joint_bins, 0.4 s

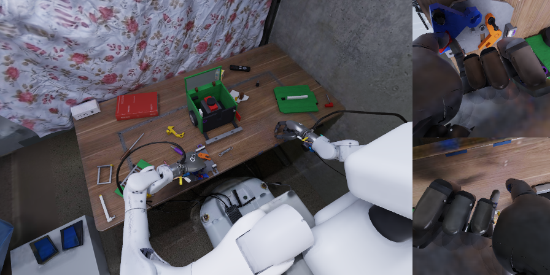R joints -108 -66 -4 -140 8 -33 -36, 369 -241 48, 30 40 -86, -78 63 3, 17, tips -59 -148 230, -59 -174 228, -25 -142 141, -5 -144 132, 11 -151 128. L joints 58 68 12 -100 58 -63 5, 344 221 53, 0 -3 -100, 60 -80 2, 2, tips -63 158 210, -65 171 215, -35 149 126, -22 154 116, -3 163 109. Camera 30 341 963, 46 -23 -86, -45 -89 0

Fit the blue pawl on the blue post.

128 128 128 128 128 128 128 52 128 128 128 128 127 128 128 128 128 128 128 128 128 128 128 124 123 128 137 160 117 165 0 128 128 128 128 128 128 128 128 128 128 128 128 128 128 128
